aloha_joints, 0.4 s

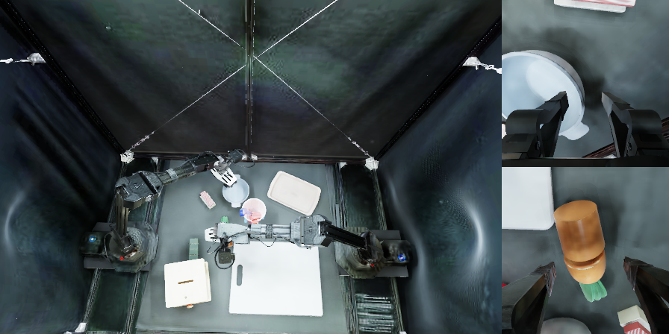R joints -3 46 -33 -7 75 -96, 60 85 34, 13 1 -99, -9 100 0, 63. L joints 42 25 3 -9 52 -1, 292 97 45, 2 -21 -98, 70 70 -14, 40. Camera -190 -12 1241, 42 0 -91, 3 -100 1
[0.729, 0.428, 0.047, -0.155, 0.899, -0.009, 0.64, -0.059, 0.811, -0.573, -0.129, 1.301, -1.674, 1.00]

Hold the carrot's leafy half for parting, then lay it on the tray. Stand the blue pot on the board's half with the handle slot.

[0.733, 0.415, 0.035, -0.159, 0.890, -0.004, 0.00, -0.062, 0.811, -0.569, -0.129, 1.296, -1.675, 0.37]
